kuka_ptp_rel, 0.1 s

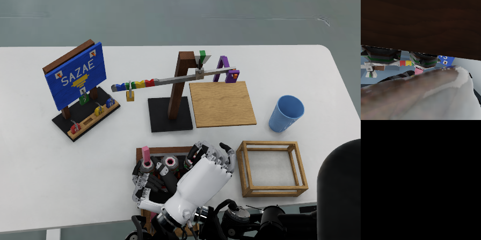R joints 40 6 -1 69 95 27 -13, 348 161 97, 96 28 6, -26 94 -25, 23, tips -45 124 183, -47 169 202, -49 123 148, -68 130 137, -88 137 128. L joints 8 10 -49 -111 -135 23 24, 323 22 207, 84 -42 -36, -1 -66 75, 28, tips 36 111 189, 39 176 200, 43 125 148, 65 130 140, 85 134 133. Camera 21 201 850, 50 -15 -86, -7 -99 13

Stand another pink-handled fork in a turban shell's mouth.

R: GRIP(29.2)
L: GRIP(26.4)
